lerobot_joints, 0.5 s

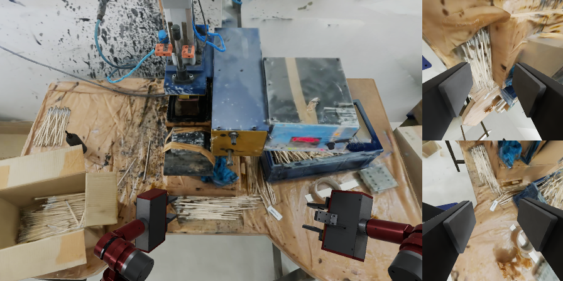R joints 145 -107 77 95 24 -116 140, 453 -205 213, 36 52 -78, 93 -26 26, 49. L joints -101 -112 123 -114 12 93 -108, 497 193 127, 55 -35 -75, 79 -5 61, 46. Camera 232 49 983, 51 3 -86, 3 -100 -1
{"right_j1.pos": 144.8, "right_j2.pos": -107.5, "right_j3.pos": 76.9, "right_j4.pos": 95.2, "right_j5.pos": 23.8, "right_j6.pos": -115.5, "right_j7.pos": 140.1, "right_grip.pos": 63, "left_j1.pos": -100.8, "left_j2.pos": -112.4, "left_j3.pos": 123.2, "left_j4.pos": -113.6, "left_j5.pos": 12.5, "left_j6.pos": 93.1, "left_j7.pos": -107.6, "left_grip.pos": 59}

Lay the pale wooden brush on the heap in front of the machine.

{"right_j1.pos": 144.8, "right_j2.pos": -107.5, "right_j3.pos": 76.9, "right_j4.pos": 95.2, "right_j5.pos": 23.8, "right_j6.pos": -115.5, "right_j7.pos": 140.1, "right_grip.pos": 63, "left_j1.pos": -102.0, "left_j2.pos": -112.4, "left_j3.pos": 123.2, "left_j4.pos": -116.1, "left_j5.pos": 12.2, "left_j6.pos": 96.1, "left_j7.pos": -107.4, "left_grip.pos": 64}
